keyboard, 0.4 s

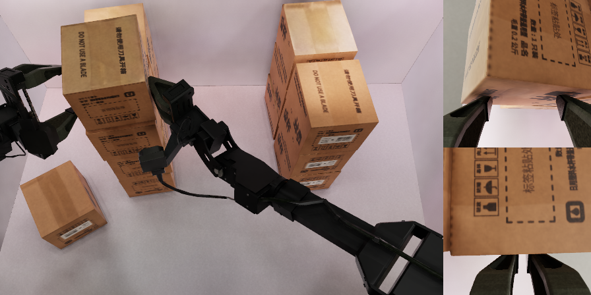R -124 564 404, -66 -1 75, 1 -100 0, 6. L -268 556 382, 54 35 76, 9 88 -47, 69. Camera 985, 0 90 44, 100 0 0

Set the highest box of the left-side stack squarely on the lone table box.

R> a10 r34 s15 x1 L> a8 r30 s8 q1
